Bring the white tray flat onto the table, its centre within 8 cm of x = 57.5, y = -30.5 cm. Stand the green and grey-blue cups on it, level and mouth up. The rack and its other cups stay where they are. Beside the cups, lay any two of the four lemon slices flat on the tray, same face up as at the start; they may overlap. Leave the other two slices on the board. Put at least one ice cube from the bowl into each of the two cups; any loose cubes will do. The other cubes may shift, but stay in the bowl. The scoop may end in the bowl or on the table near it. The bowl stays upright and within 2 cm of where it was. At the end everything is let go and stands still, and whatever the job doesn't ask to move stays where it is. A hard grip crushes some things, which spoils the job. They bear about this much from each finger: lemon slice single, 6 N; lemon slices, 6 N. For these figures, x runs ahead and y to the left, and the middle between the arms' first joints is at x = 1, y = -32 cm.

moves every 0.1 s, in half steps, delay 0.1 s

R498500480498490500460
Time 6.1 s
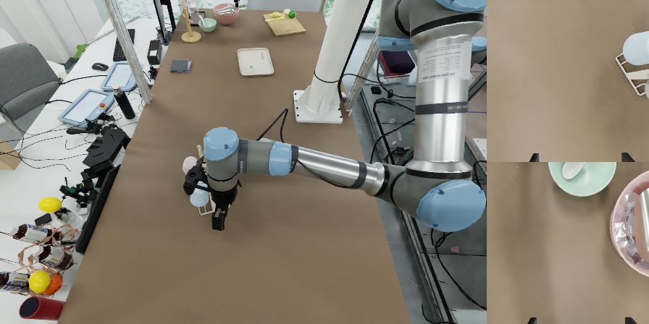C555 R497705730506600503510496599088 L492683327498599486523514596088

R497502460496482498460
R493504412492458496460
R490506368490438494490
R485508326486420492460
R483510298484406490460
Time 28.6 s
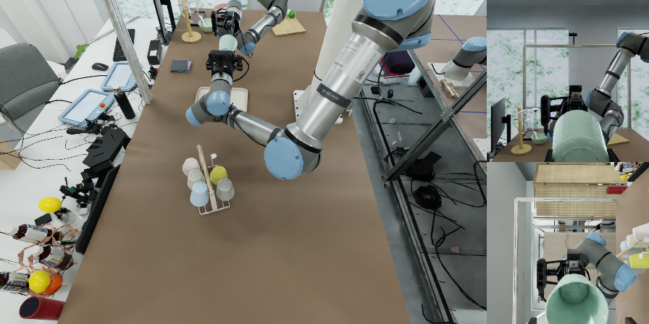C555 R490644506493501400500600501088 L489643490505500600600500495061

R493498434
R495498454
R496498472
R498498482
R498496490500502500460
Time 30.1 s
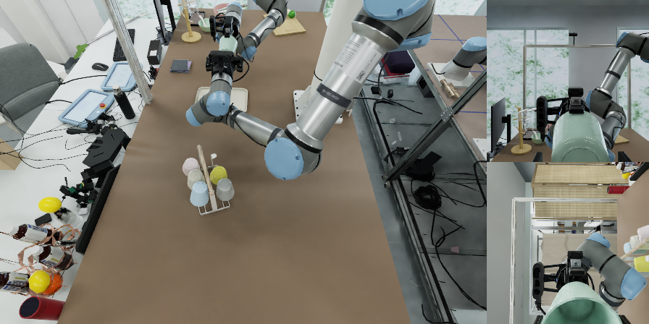C555 R489643496492501400500600501077 L489644489505500600600500495082

hold
R500504502 L498500484
R500508504504502500490 L498500468
R502534520516506500490 L495506428494494500500
R503560536530512500490 L494512394486488498500
R505600560550518501490 L494526364472472496486
R509632580566524499490 L494538344458460493486
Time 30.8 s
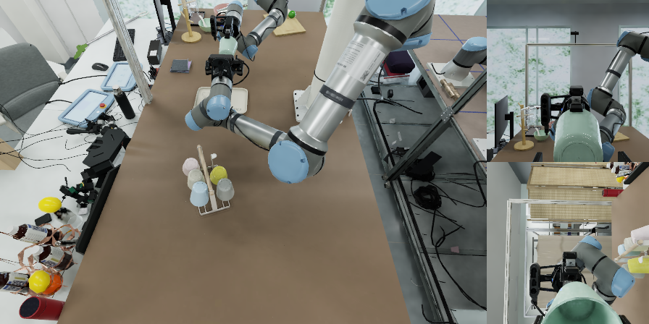C555 R489646498490507401500600507077 L489644482503503600600499497082

R511654594578524499490 L495550332446448491486
R512668604586524499490 L497558326438442489490
R514674610590520497490 L499562324432440485492
R516676614594516495490 L501564322430440481500
R516676616596510493490 L501566320430442477500
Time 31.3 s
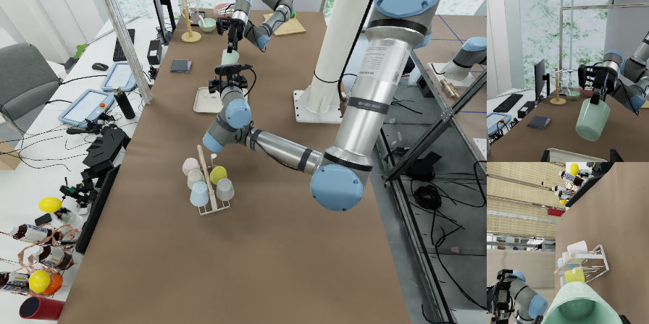C555 R490668511478545413504589545077 L487652457478530593597497524068

R516676618598506489490 L503566320430442473500
R518676620598500487490 L503566320432444469500
R518676620598496483490 L505566318433446465500
R520674620596492479490 L507564318437448459500
R520672618596490475490 L507564318439450457500
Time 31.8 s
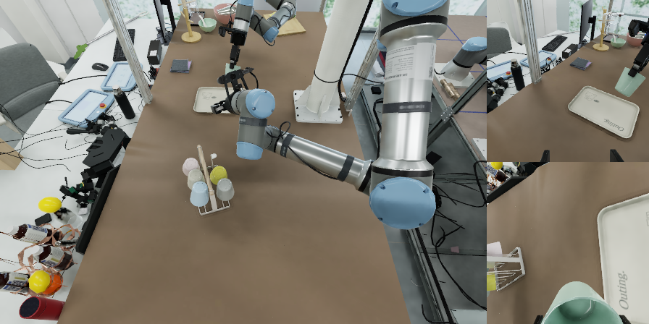C555 R492695528480582447509556583077 L487662431461564566585498553068

R520666612590486471490 L509564318443450453500
R518666608586486469490 L509564320447452449500
R517660588570488473490 L511564320453452445500
R513652570556490477490 L511562320457452443500
R509630546536492485490 L511562322461454441500
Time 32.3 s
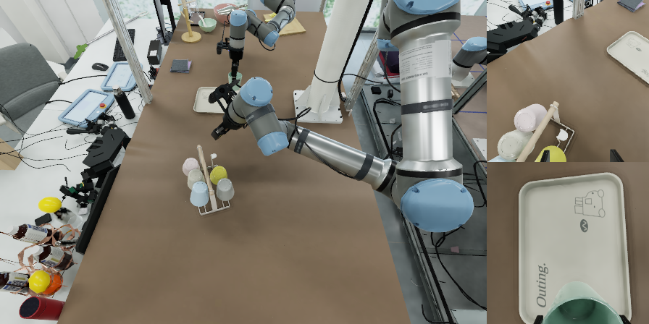C555 R495721544494599488508512599077 L487673403467589532568498574068

R506612528522496490490 L511560326467454439500
R504582516512498494490 L508572348473458446500
R502558508506498498490 L508584368479462452500
R502536502 L505596410487474464500
R502520500 L503606442490482476500
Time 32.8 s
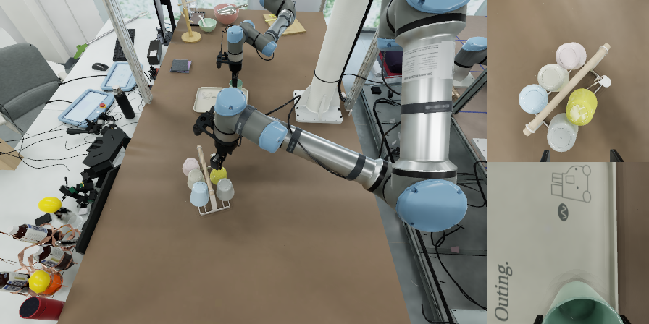C555 R496736548500600501506499600077 L489684378490599511548495588068

R500512500500500500514 L500590470494490486500
R500506500500500500509 L500574488498494492500
R500504500500500500509 L498548496
R500504500500500500509 L498528500
R500504500500500500509 L500514500
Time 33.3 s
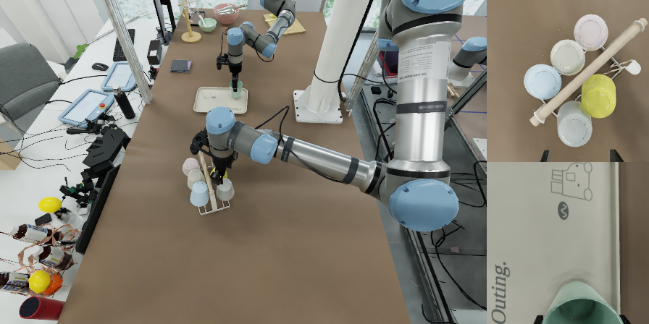C555 R496738548500600501506499600082 L489696373498600508542494591068

L500508500
hold
hold
hold
hold
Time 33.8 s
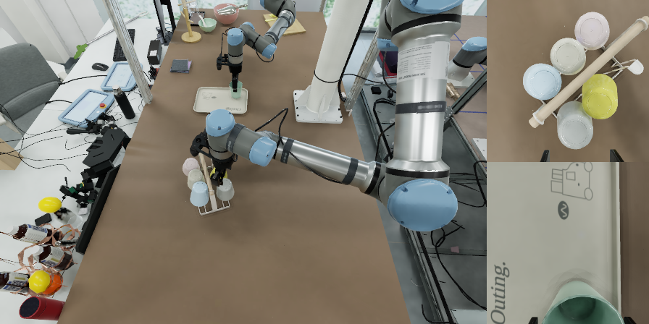C555 R496738548500600501506499600086 L489697373498600508542494591068

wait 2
R500484500 L500514500
R500472500 L500528502
R500436496494502502500 L498562504502500498500
R498404492488504506500 L498592506
R496374480470508512500 L498606506
R494356470452512519500 L500610508
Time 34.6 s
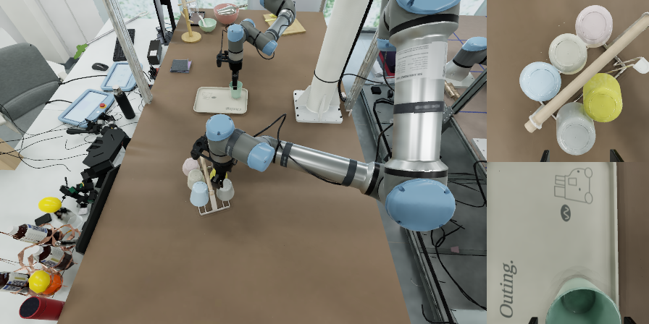C555 R496732547499600499506501600086 L489704373498600508542493591068

R493342458434514525500 L500594508
R491334450420516527500 L500576508
R491328446412516527500 L498552506
R493324444408514525500 L498532506
R493322442404510521500 L498518504502502500460
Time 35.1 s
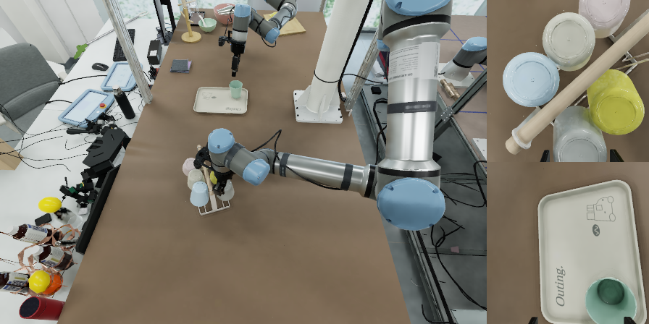C555 R494709541485593466511536593086 L489717374499600509541492591068

R495320442404506517500 L498508504502502500460
R495320444404500513500 L498502502502502500460
R495322446404496511500
R495324448406490509500 L498486500500500500460
R497326448406484507500 L500472498500500500460
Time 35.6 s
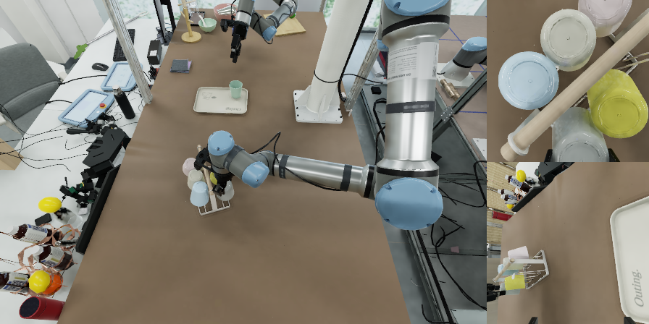C555 R493682531477563426509577563086 L489719374499600509542492590061

R497324448408478505500 L500438492500500500460
R497322446410472503500 L502406488
R499336452418470503500 L504380480
R499348456426470503500 L506362476
R500384470446476503500 L506374478
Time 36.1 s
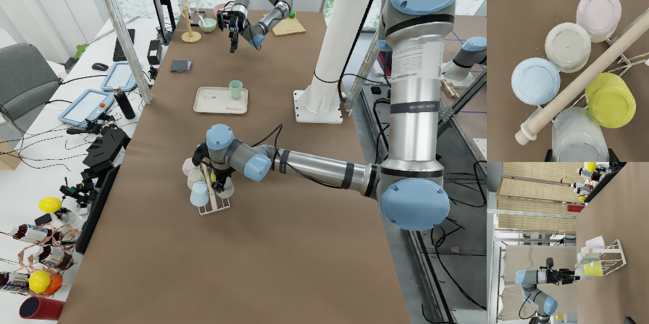C555 R492656522485521403502598521086 L488709373499600509542492590061

R500416478460480501500 L506392480
R500448488476488502500 L504424486
R498470494486492500500 L502452490
R498484498494496500500 L500472496
R498492500 L500484498
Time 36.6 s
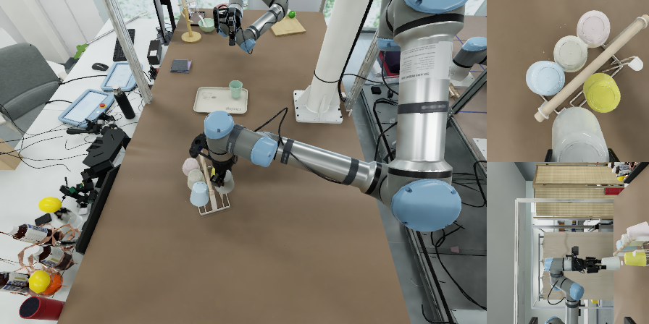C555 R492644519494501400501600501086 L489695370499600510542492590061

R498494500 L500492500
L500494500
L500496500
hold
hold
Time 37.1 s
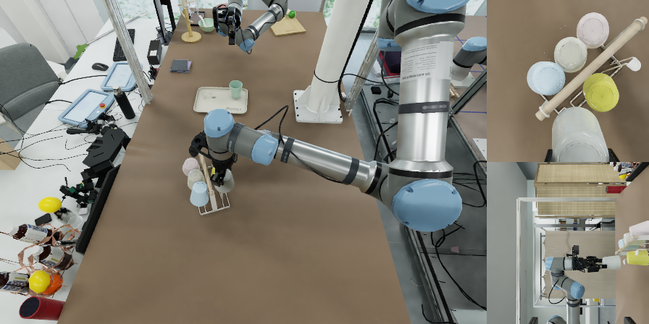C555 R492644519495500400501600500086 L489693370499600510542492590061

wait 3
L500492510502502504490
L500482520502504506490
L499464560508514518490
L499448594512524528490
L498436636519534542490
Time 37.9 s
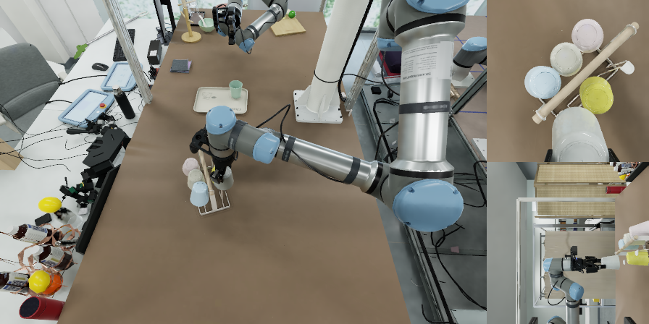C555 R492644519495500400501600500086 L489691373496599511545492589061

L497428668525542552490
L499424690533548557490
L499420702539550559490
L501418710545552557490
L503416712551552557490
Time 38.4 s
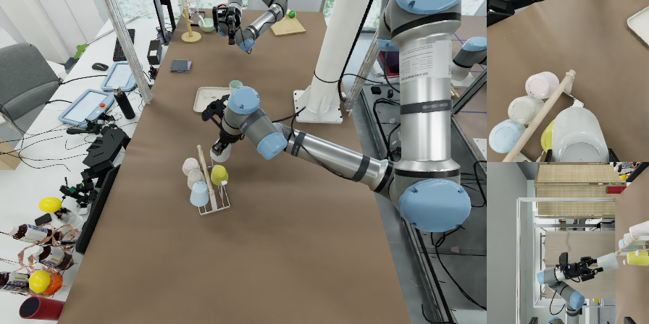C555 R492643519495500400501600500086 L488681398475593528565495576061

L505416712557552553490
L505416714561552549490
L507416714565554545490
L507416714569554541490
L507416712573556537490
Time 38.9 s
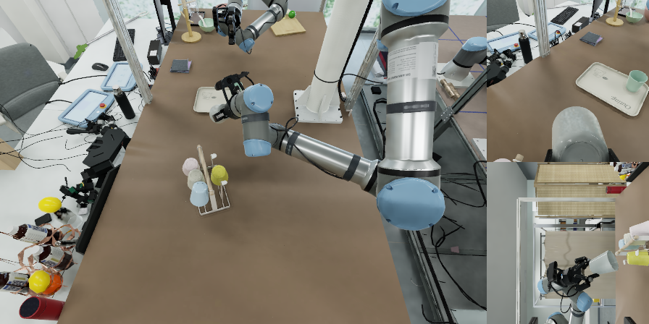C555 R492643519495500400501600500086 L487668430464570561584497554061

L509416712576558533490
L509416710578560527490
L509416710578562523490
L509418704578564519490
L509420696576564515490
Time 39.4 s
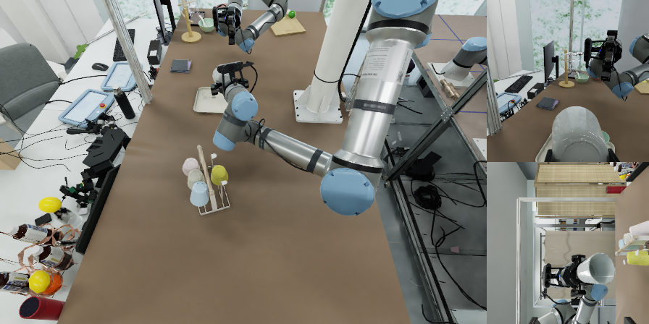C555 R492643519495500400501600500086 L488655463478534591597497525060

L510432664564554511490
L508446632552546509490
L507464588534530505490
L505478554520518502490
L504488528510510500490
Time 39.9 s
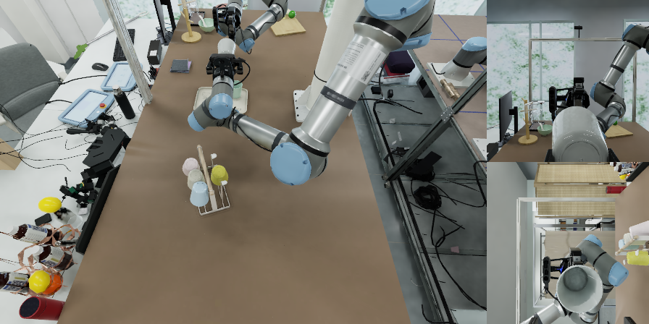C555 R492643519495500400501600500086 L489645486502504600600500498060

L502496514506504500490
L502498508
L500500504
hold
hold
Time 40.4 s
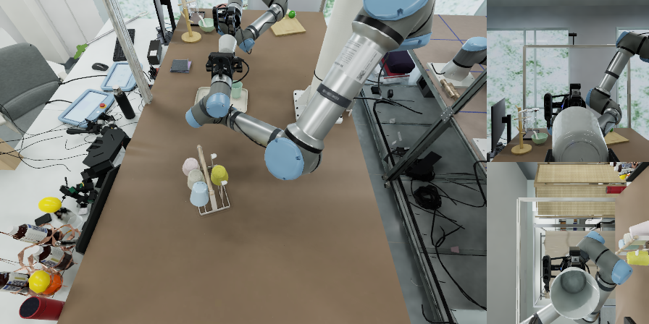C555 R492643519495500400501600500086 L489644488505500600600500495060

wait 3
R498500488
R494498474
R489496442
R485494414500498500500
R484492396
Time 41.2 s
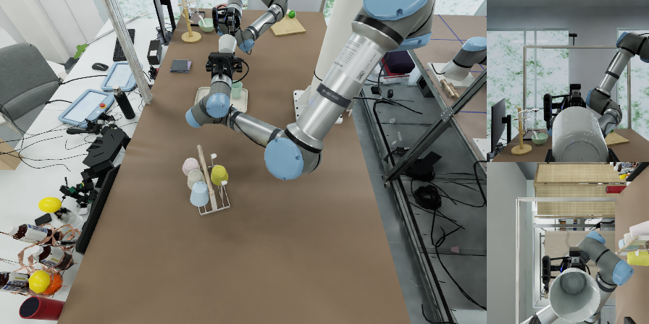C555 R491644516495500400501600500086 L489644488505500600600500495060

R484494386
R488494396
R491496410
R495496434
R497498454
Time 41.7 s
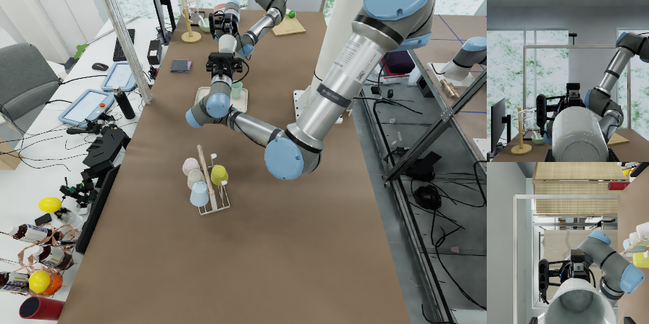C555 R489643501496501400501600500086 L489645488505500600600500495060

R498498470
R500498482
R500498490500498500460
R500498494500498500460
R500498496500500500460
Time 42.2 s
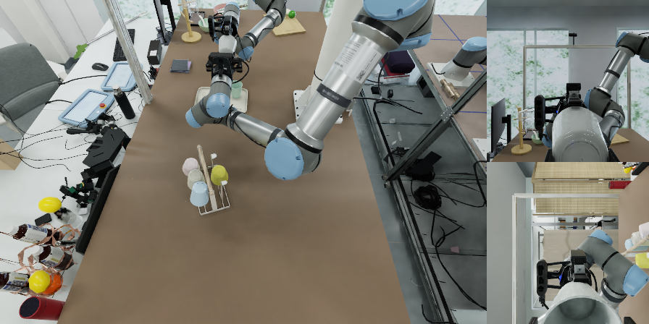C555 R489643497496501400501600501086 L489644488505500600600500495060

R500496496
R500496498500500502460 L500500500500500500522
R500498498500500502460 L500500502500500500522
R500498498500500500460 L500500502500500500522
L500500502500500500522
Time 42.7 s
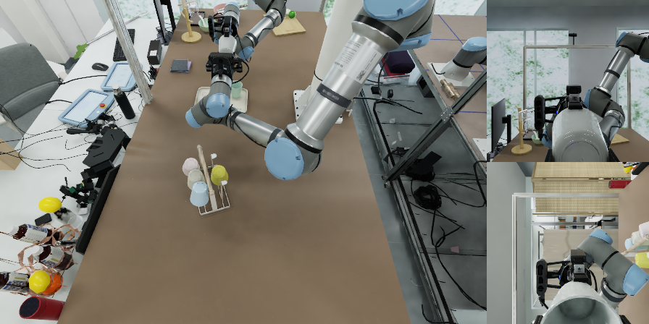C555 R489643496496501400501600501077 L489644488505500600600500495060

L500500502500500500522
L500500502500500500508
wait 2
R500504502502500500490 L500500484
R500508502504502500490 L500500468
R502534510516508500490 L497500434
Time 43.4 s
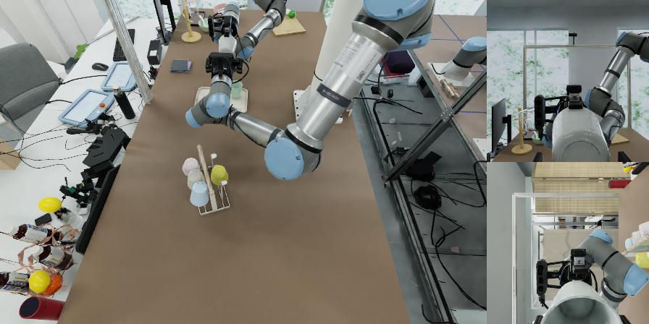C555 R489643496496501400501600501077 L489644488505500600600501495082

R504558520528514500490 L495502404
R506600532548520499490 L493502404
R505630542562526499490 L495502412
R507652550576526497490 L497502438
R509666556584526497490 L499502460
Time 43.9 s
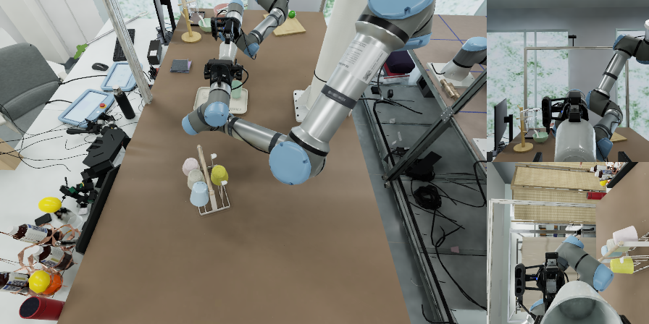C555 R489653499488518402502598518077 L489644477505500600600501495082

R513674560588520495490 L498502476
R515676562592516495490 L498502486
R515678564594510493490 L498502492
R515678566596506491490
R517676568598500489490
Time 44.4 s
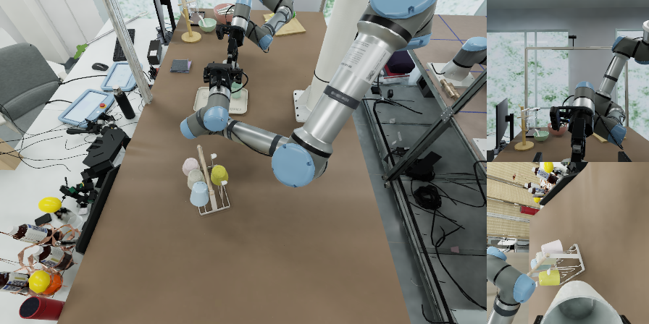C555 R490679506479560423508580560077 L488644473505500600600501495082

R517676568598496485490
R519670566598492483490 L500500504
R519668564596488479490 L500500504
R517668562592486475490 L500500504
R517666560590484473490 L502500504
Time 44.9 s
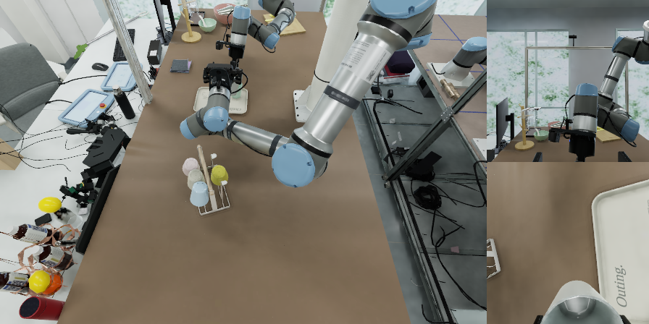C555 R492705516486591462511540591077 L488645472505500600600500495082

R515658550572486477490 L502500504
R513652540558486481490 L502500504
R510630528538490487490
R506612518524494492490
R504582510512496494490
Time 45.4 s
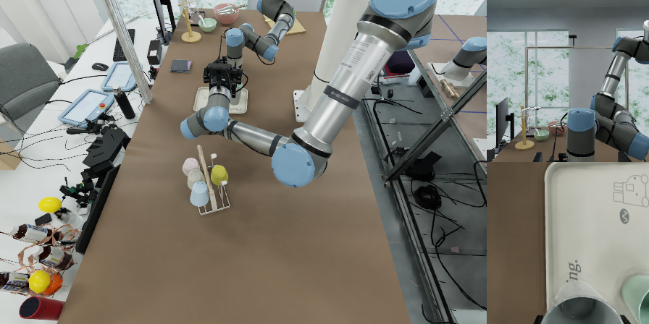C555 R494729523498600496507504600077 L488645473505500600600500495082

R502558504506498498490
R500536502
R500520500
R500510500500500500514
R500506500500500500509
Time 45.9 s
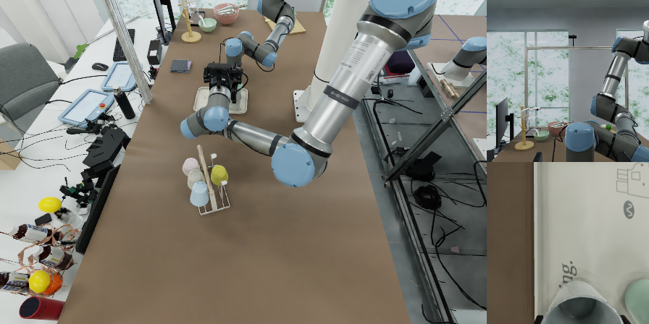C555 R495737524500600500506500600077 L488645473505500600600500495082

R500504500500500500509
R500502500500500500509
R500502500500500500509
hold
hold
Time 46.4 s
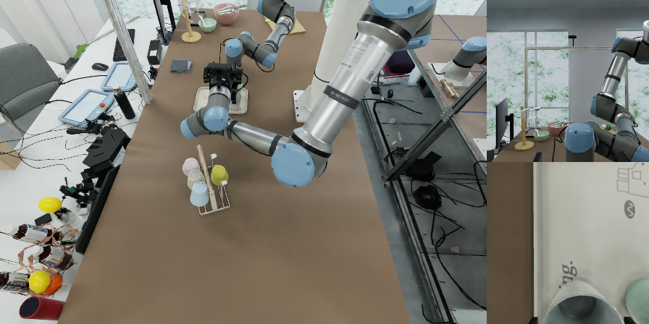C555 R495738524500600500506500600086 L488645473505500600600501495082

hold
R500486500
R500472500
R504438512
R506406522
R517392564500500500484
R528388606500500500484
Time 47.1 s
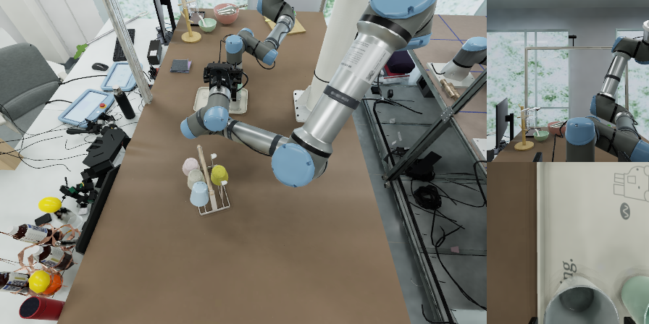C555 R495732524500600500506500600086 L488645473505500600600500495082

R542404653500500500484
R553418687
R561438711500502500493
R567450725
R569462731
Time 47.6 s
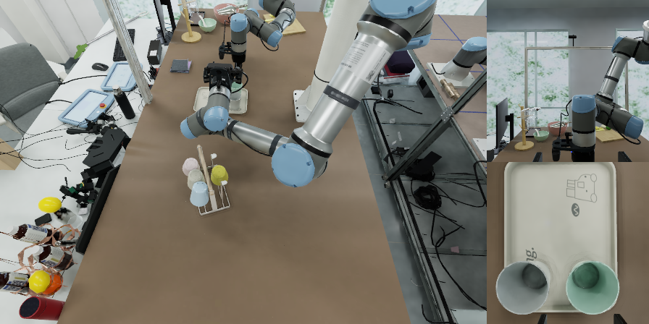C555 R501718546500600500506500600070 L488645473505500600600501495082

R570468735500504500500
R570474735
R570476737500506500500
R570480735
R570482735
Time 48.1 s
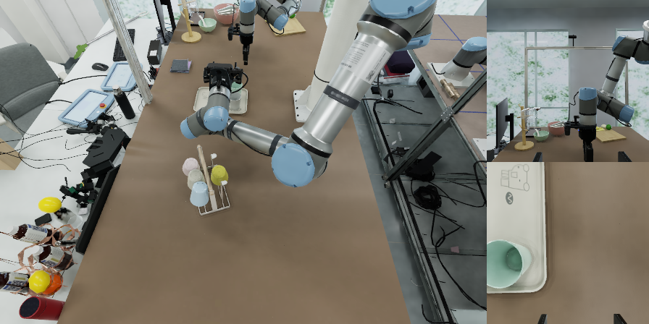C555 R512714581500600500508500600070 L488645473505500600600500495082

R572484735500504500500
R572486735
R572488735500504500500
R572490735500506500500
R572492735
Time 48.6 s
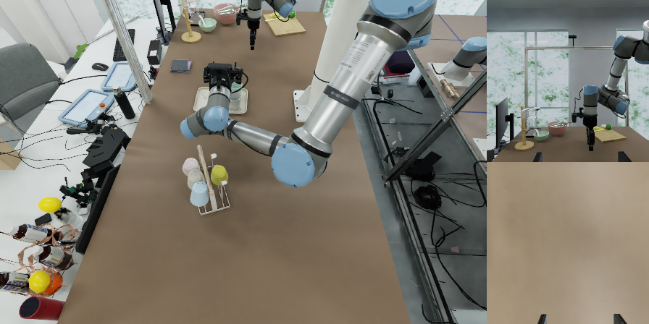C555 R522712616500600500510500600070 L488645473505500600600500495082

R572492733
R572494733500504500500
R574496733
R574498733500504500500
R574500735500506500500
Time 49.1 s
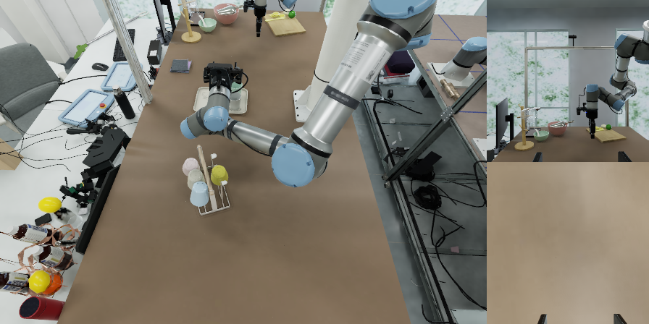C555 R532712652500600500512500599070 L488645473505500600600500495082

R576502737
R576504737
R576506737500506498500
R576508735
R576510735
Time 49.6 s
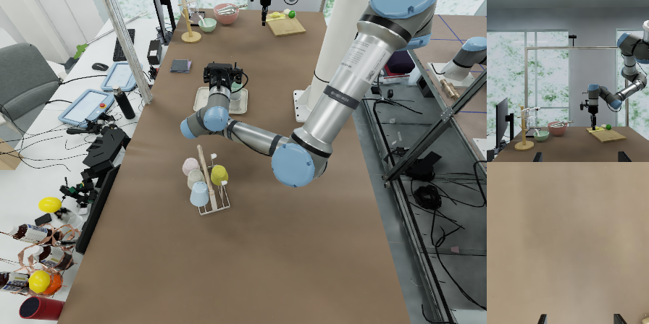C555 R542712687500600500515500599070 L488645473505500600600500495082

R576512733500506500500
R576514733
R578516733
R578518733500504500500
R578520733500506500500
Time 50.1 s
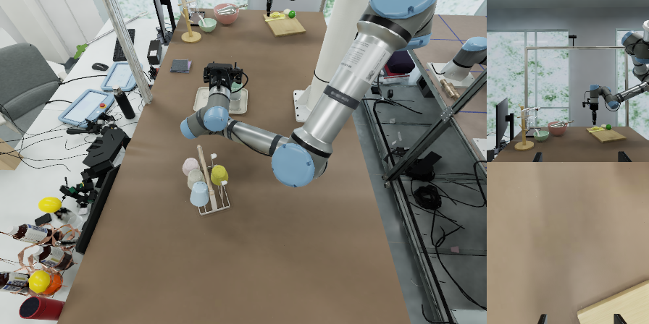C555 R553714723500600500517500599070 L488645473505500600600500495082

R579524731
R577526729
R575532727
R575536727498504500500
R571548717
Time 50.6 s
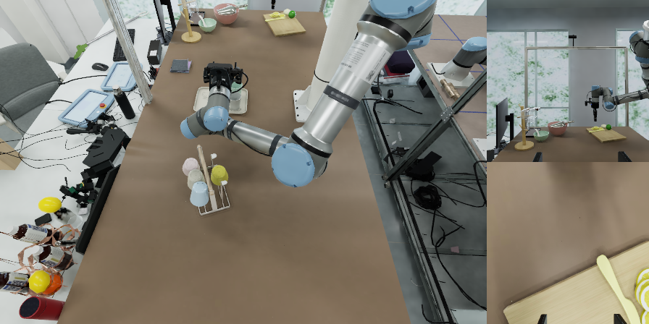C555 R564718758500600501519499598070 L488645473505500600600500495082

R569558707
R557558667
R546556633
R531540584
R519526550
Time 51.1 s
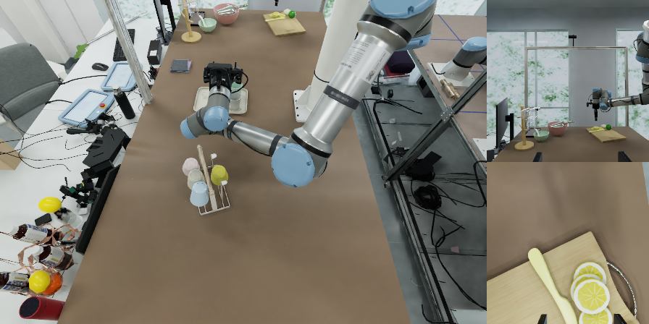C555 R573726787500600500520500598070 L488645473505500600600500495082

R510514526
R506508512
R502504506
hold
hold
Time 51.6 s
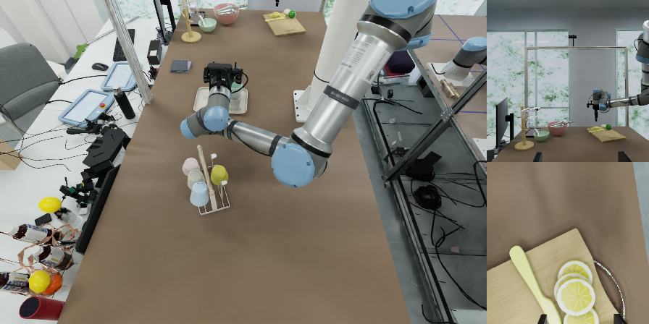C555 R575729791500600500520500598070 L488645473505500600600500495082

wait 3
R500506498
R500516498
R500538498500502500500
R502560498
R502578498500506498500
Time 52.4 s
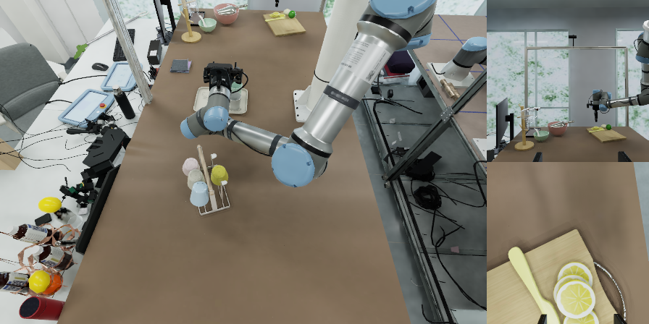C555 R574730792500600500520500598070 L488645473505500600600500495082

R500588498
R498578498
R500566498
R500544498
R502526498
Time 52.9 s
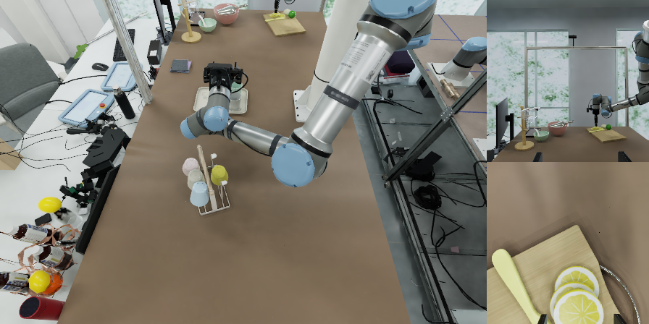C555 R574742791501600500522499597070 L488645473505500600600500495082

R502514500
R500508500
R500504500
hold
hold
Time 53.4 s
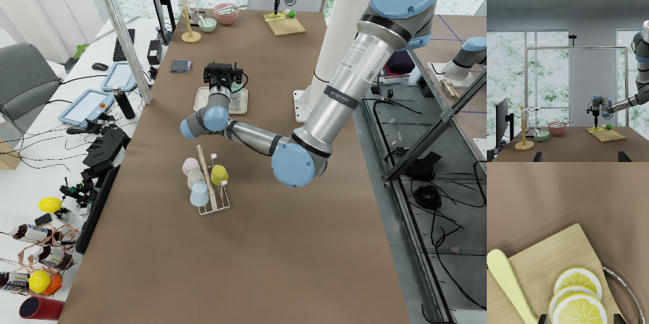C555 R574744791501600500523499597070 L488645473505500600600500495082

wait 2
R500502500
R500504500
R500508500
R500512500
R500514500
R500512500
R500508500500500500488
